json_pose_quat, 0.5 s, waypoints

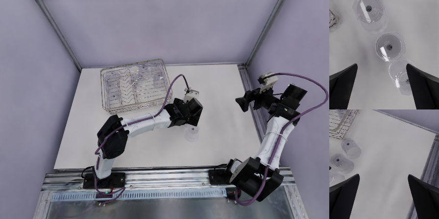R 298 -365 280, 85 41 -34, 44 -90 0, 90. L 289 -107 127, 65 -26 -72, -40 -92 -3, 89. Camera -156 -6 947, 51 1 -86, -3 -100 -2
{"right": {"position": [0.298, -0.365, 0.280], "rotation": [0.128, -0.797, -0.186, -0.560], "gripper": 0.090}, "left": {"position": [0.289, -0.107, 0.127], "rotation": [0.065, 0.906, -0.192, 0.371], "gripper": 0.089}}

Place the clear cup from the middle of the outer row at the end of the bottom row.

{"left": {"position": [0.477, -0.023, 0.167], "rotation": [0.137, 0.848, -0.252, 0.445], "gripper": 0.090}}
